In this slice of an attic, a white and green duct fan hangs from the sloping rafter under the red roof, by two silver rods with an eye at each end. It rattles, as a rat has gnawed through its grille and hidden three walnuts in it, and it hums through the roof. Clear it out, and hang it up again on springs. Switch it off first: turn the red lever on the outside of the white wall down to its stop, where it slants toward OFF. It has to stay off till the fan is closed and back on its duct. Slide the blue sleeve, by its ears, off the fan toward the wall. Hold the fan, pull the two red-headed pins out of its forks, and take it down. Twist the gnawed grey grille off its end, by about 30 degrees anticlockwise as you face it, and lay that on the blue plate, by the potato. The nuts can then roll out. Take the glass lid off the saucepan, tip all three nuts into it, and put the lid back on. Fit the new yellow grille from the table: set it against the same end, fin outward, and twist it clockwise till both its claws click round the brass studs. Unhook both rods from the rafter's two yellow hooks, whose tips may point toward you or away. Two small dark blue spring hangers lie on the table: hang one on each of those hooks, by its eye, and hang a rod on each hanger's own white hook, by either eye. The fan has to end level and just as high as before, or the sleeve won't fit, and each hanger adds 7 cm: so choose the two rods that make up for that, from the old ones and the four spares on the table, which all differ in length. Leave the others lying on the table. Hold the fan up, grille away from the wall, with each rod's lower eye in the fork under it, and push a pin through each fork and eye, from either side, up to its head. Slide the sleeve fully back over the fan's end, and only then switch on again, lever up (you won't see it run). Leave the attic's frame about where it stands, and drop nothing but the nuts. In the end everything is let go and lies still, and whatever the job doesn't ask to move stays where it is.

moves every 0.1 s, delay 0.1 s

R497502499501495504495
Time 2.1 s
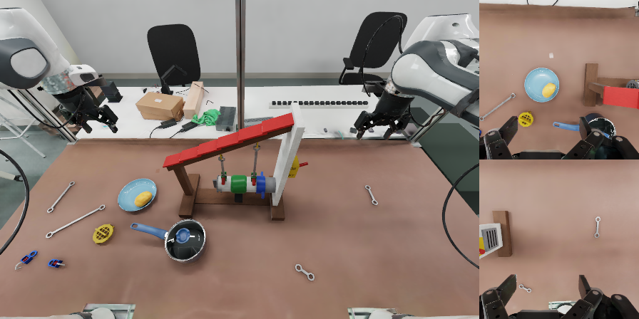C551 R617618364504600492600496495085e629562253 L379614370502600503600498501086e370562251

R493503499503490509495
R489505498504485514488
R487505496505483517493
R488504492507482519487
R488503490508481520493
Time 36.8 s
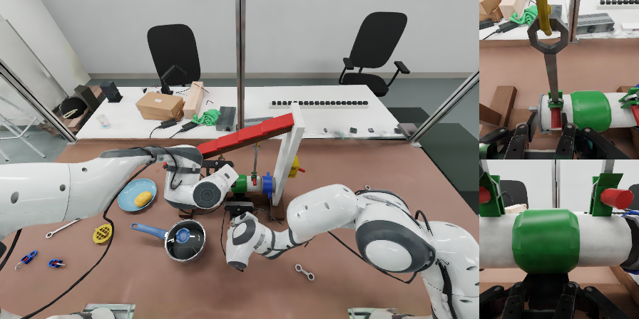C551 R499710363502529596600501497041e582606285 L479678360501579562600501497036e389571267

L506510505
L506507502
R501498499 L506504501
R501497498 L506503501
R500495497 L506503501
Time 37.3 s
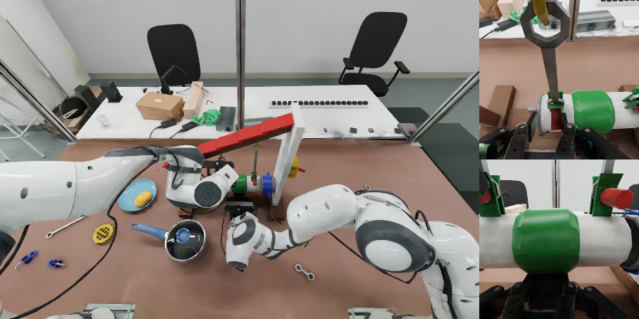C551 R499710363502529596600501497041e582606285 L479681361501579561600501497036e389572269

R500493496499501499490 L506503501
R501494497 L505503502
R502494498 L505503502
R503494499 L505503502
R504494499 L505503502
R504494499 L505503502
R504494499 L504503502
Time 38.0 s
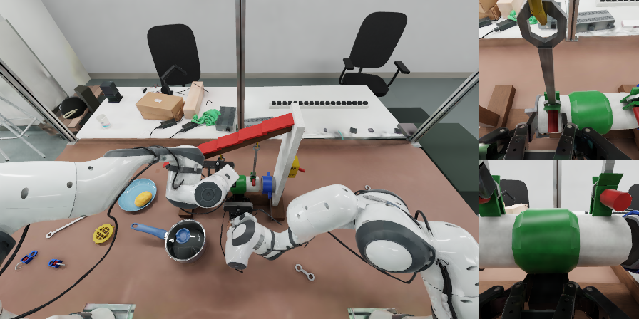C551 R498710363502529596600501498041e582606285 L479681361501579561600501497036e389572269

R504494499 L503502501
R504494500 L502501501
R503494500
R503494500
R502494501
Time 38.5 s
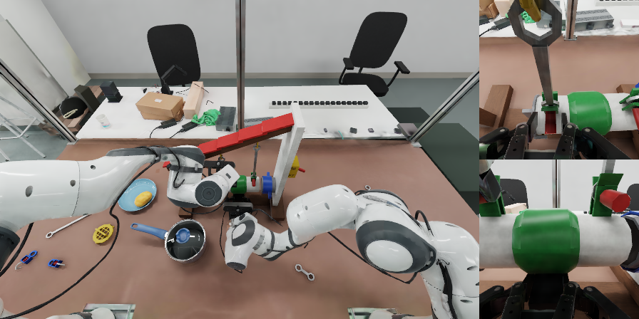C551 R498710362503530595600500497041e582606285 L480681362502580560600500496036e390573270

R502494501
R502494501
R502494501
R502494501
R502494501
R501495501
R500495501
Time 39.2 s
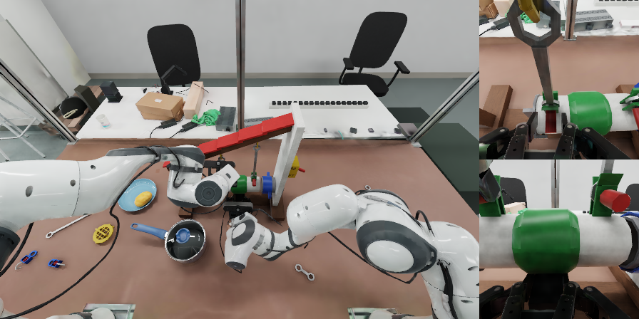C551 R499710362504530595600499496041e582606285 L481681362502580560600500496036e390573270

R500495501
R500495501
R500495501
R500495500
R500496500
R500497500
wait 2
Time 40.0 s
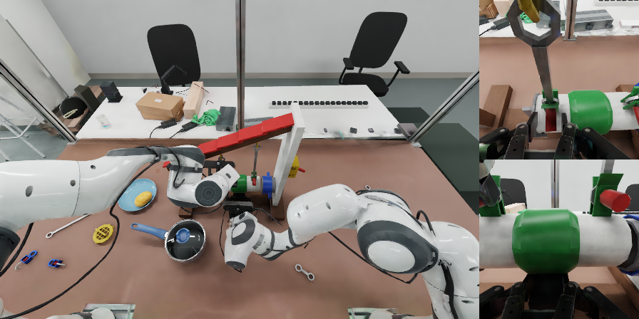C551 R499709363504530595600500496041e582605285 L481681362502580560600500496036e390573270

hold
L499500500500500500464
L499500500500500500464
L499500500500500500466
L499500499500500500483
L499500499500500501485
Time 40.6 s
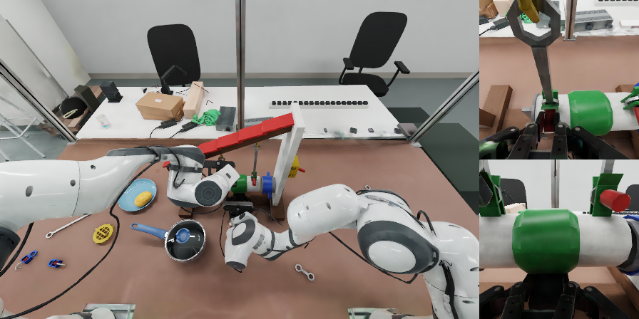C551 R499709362504530595600499496041e582605285 L481681362503580560600500496016e390573270

L499500499500500501485
L498500500500500501485
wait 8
L500499495
L502499491499501500490
L501499485
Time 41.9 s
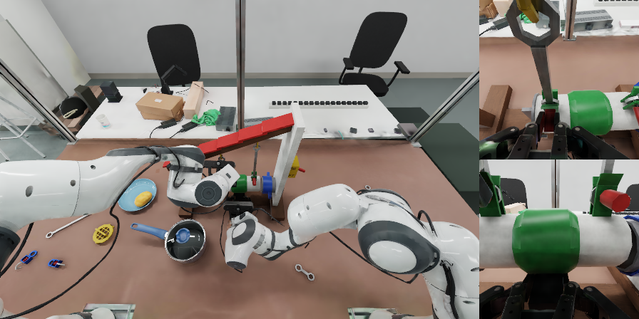C551 R499709363504530595600500496041e583605285 L481681362503580560600500496016e390573270

L501499479
R498500499 L500499472
R498499498 L499499465
R497499498 L498489457
R497499499 L497480451497499498490
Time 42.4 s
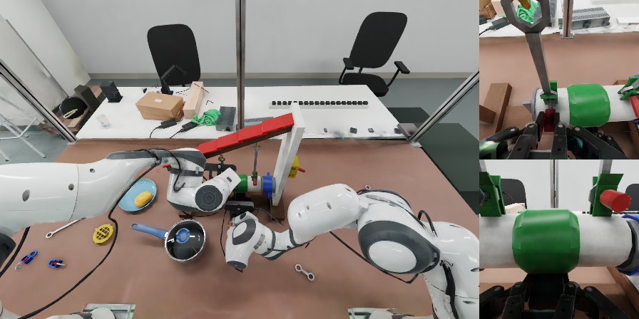C551 R500709363504530595600500496041e583605285 L482682357503580560600501494016e390571267

R497499499 L497478457497498498490
R497500498 L494469460498499498490
R498501498 L490465463498499499490
R498501498 L488462461497500499490
R498501498 L489470469
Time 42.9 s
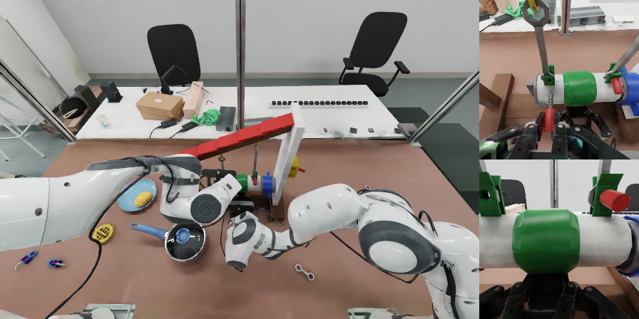C551 R500708363504530595600500496041e583605285 L483673345504581558600499495016e388566256

R498501498 L488469469
R498501498 L488469468498500499490
R498501498 L489467464496500499490
R498501499 L489473472
L489472469
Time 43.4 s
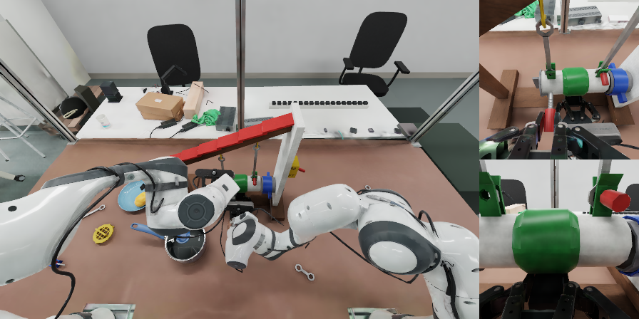C551 R499708362503530595600500496041e583605285 L481662335505583556600498494016e385562241

L488474463498499500490
L489473457
L488479465
L487487462499499500490
L485497458498499500490
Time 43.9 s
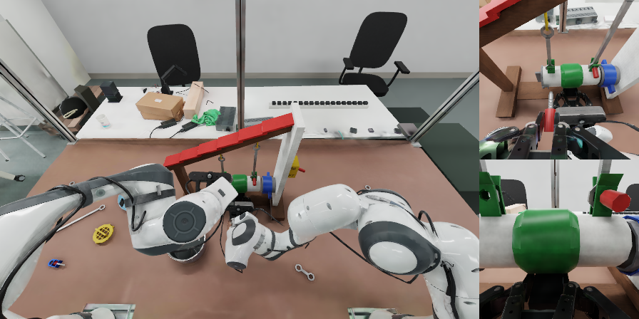C551 R499708362503530595600500496041e582605284 L481652324506584554600498493016e381561227

L484505451496499500490
L483511448497499501490
L483513448497499501490
L483514449
L485511462
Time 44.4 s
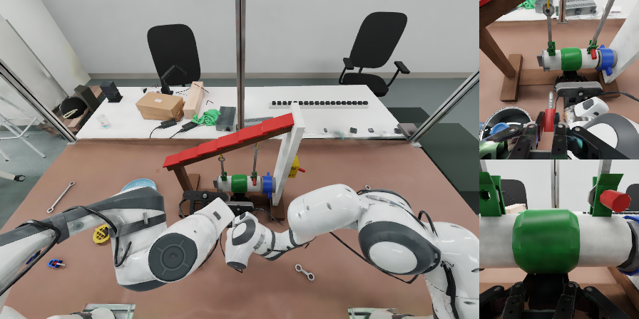C551 R499708362503530595600500496041e582605284 L479655308506585552600498492016e377561217

L485513464499498500490
L486517462498497499490
L487522457498496499490
L489517465498496499490
L489521467499496498490
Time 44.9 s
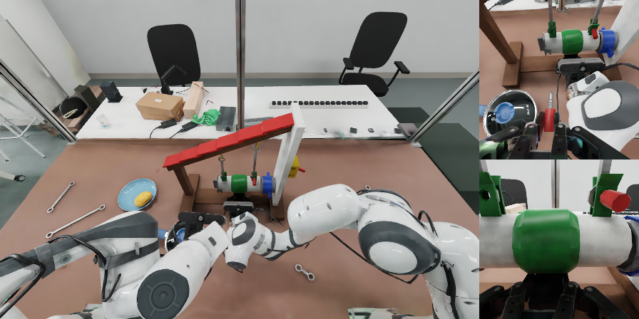C551 R499708362503530595600500497041e582605284 L476661295505587550600500491016e373562210

L489524468499496498490
L489530465499497498490
L491524472499497498490
L492527474499497497490
L492530477499497497490
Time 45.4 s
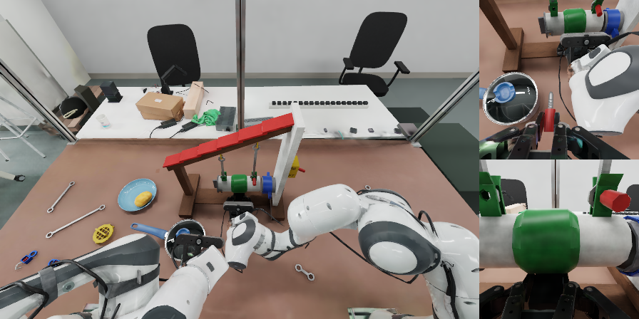C551 R499708362503530595600500497041e582605284 L474670283504588548600501491016e372563207

L493537475499497497490
L493530480499497498490
L495534481499497498490
L496537483499497498490
L497544482498497498490
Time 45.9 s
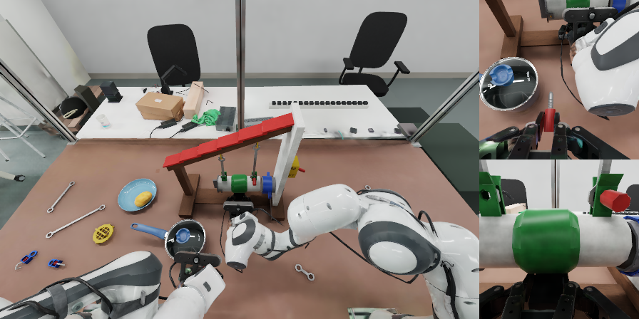C551 R499708362503530595600500497041e582605284 L472679276504588548600501491016e373563206

L498537487498497499490
L498540485497498499490
L500542484497498499490
L500547480497498499490
L499539484497498499490
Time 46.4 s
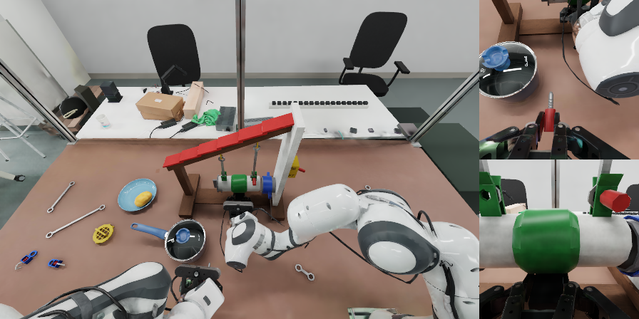C551 R499708363503530595600500497041e582605285 L471691270503587549600501491016e378563207

L499540482496498498490
L499541481496498498490
L498546478496498499490
L498537481496497499490
L500534484495497498490
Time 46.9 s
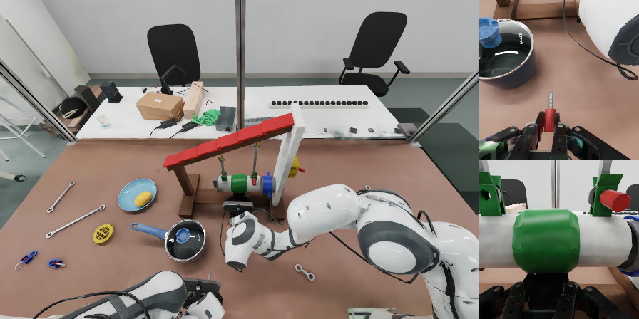C551 R499708363503530595600500497041e582605285 L469706263502587549600502491016e389564212

L502530489496498498490
L503528491497498498490
L502523496499497498490
L501521501501496498490
L502519504502496498490
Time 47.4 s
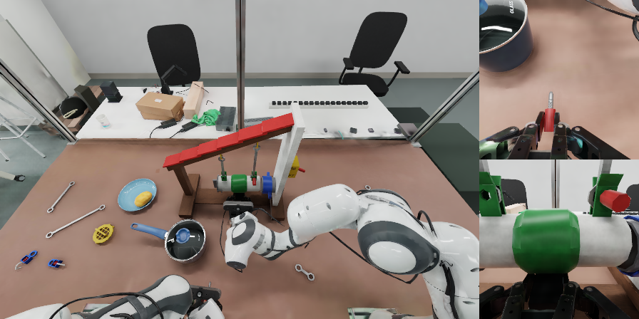C551 R499708363503530595600500497041e582605285 L469716257503590543600502490016e396566213

L502519505503497499490
L501518506503497499490
L502516507503497499490
L502515507502497498490
L503515507502497498490
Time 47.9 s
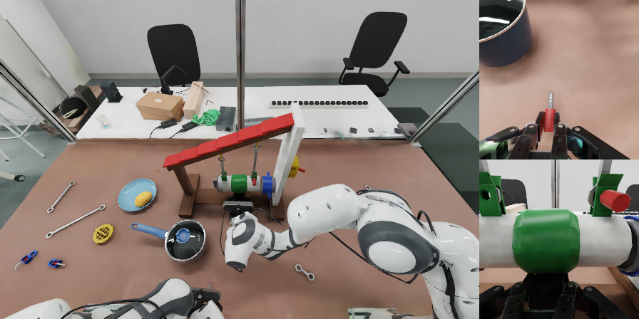C551 R499708363503530595600500497041e582605285 L469721257502590544600502491016e401569209

L503514506501497498490
L502512506501497499490
L502509506501497499490
L503507505
L503506505
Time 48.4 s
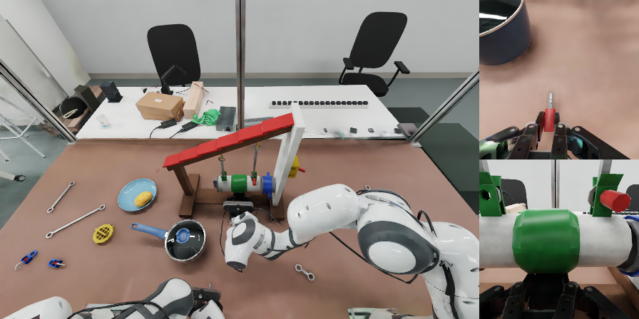C551 R499708363503530595600500497041e582605285 L469723257502589545600502491016e404571207

L502506504
L502506504
L502506505
L502506505
L502506505
L502506504
L502506504
L501506505
L501505504
L501504504
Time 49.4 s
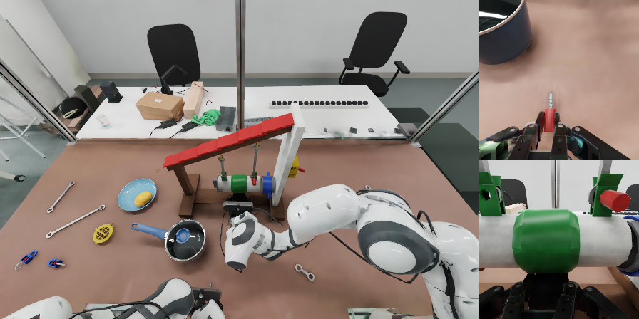C551 R499708363503530595600500497041e582605285 L469724257502589545600501493016e404572206

L502504503
L502504503
L502504503
L501504503
L501504503
L501503503
L501503503
L501503503
L501503503
L501507503
L501510503
L501512503
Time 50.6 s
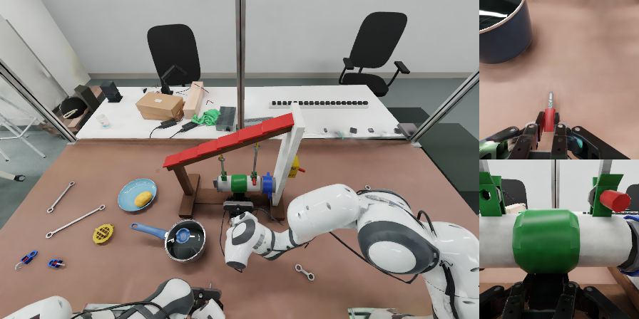C551 R499708363503530595600500496041e582605285 L469724258502589545600500494016e405572206

L501513503
L501509503501501500522
L502506502501501500522
L502503502501501500522
L502501501500500500512
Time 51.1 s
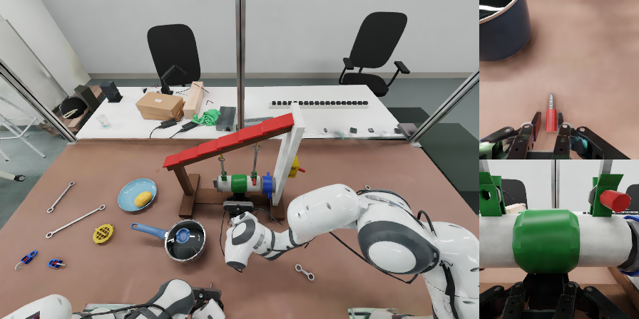C551 R499708363503530595600500496041e582605285 L469728258502589545600501494032e408575203

hold
hold
hold
hold
hold
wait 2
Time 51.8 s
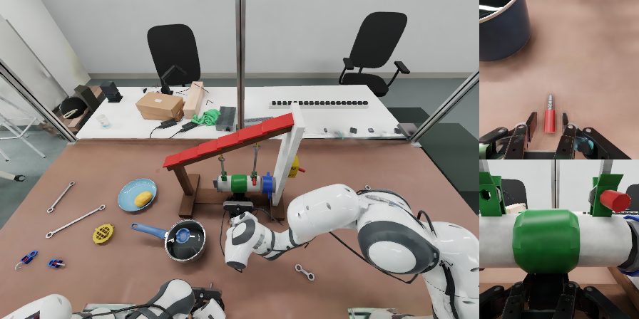C551 R499708363503530595600500496041e582605285 L469728258502589545600500494038e408575203

hold
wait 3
L500487494
L500474487
L502460490
L501450492500500500500
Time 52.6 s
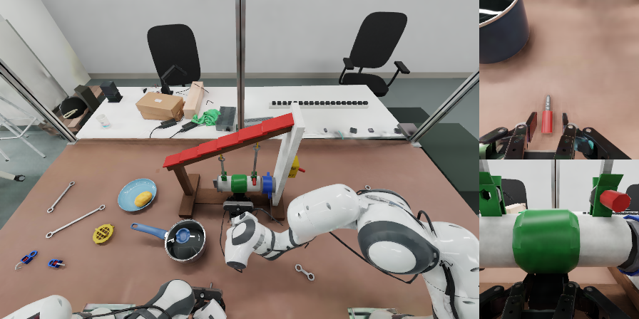C551 R499708363503530595600500497041e582605285 L471725259504588547600500493038e406574202

L499449494
L497451498497499501500
L495456501497499501500
L495459503497499501500
L492475500497499503500
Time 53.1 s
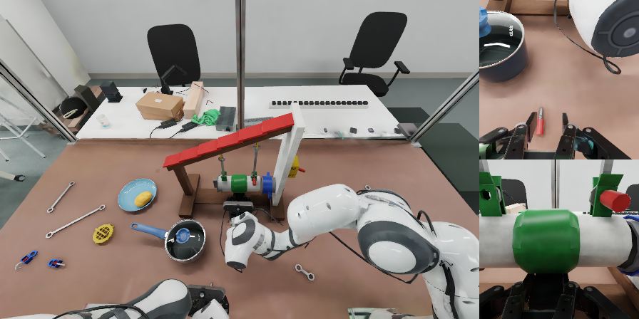C551 R499708363503530595600500496041e582605285 L476704260507587550600495494038e391566207

L493477502498500503500
L494475504499499504500
L496468508499499503500
L494474508501499503500
L495470511502499503500
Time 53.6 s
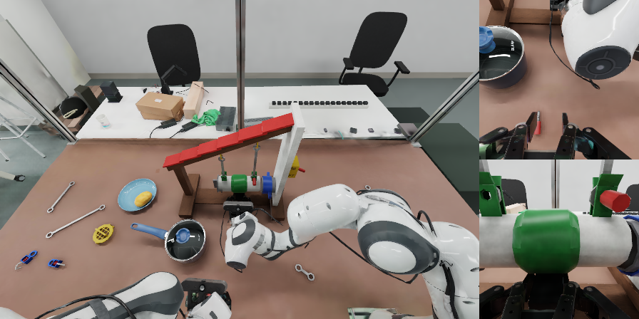C551 R499708363503530595600500496041e582605285 L479692262509588547600494493038e381563210

L493467513503498503500
L494461515503498503500
L492470512503498503500
L492470514503498503500
L492470516502497503500
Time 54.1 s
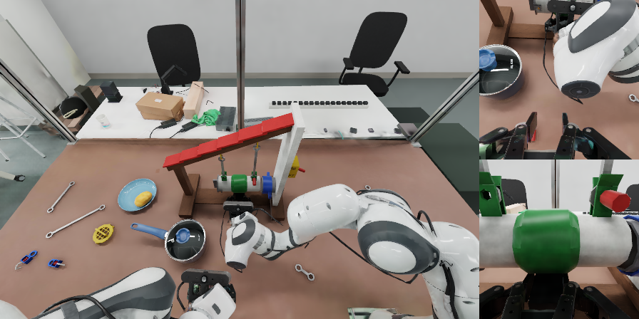C551 R499708363503530595600500496041e582605285 L482678266511587549599492493038e376563206

L494467520502497503500
L492476516501497504500
L494477519501498504500
L495479522500498504500
L497476528500497503500
